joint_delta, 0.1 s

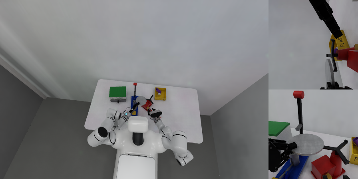R joints -19 114 -134 -118 -15 40 26, 348 -113 127, 78 24 -58, 29 -96 0, 35. L joints -68 -126 60 -67 21 100 93, 399 7 145, 81 -59 -8, -7 5 -100, 6. Camera -170 18 1379, 51 3 -86, 6 -100 0

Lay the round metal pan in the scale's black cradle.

R500500500500500500500501 L471507454533529434511494
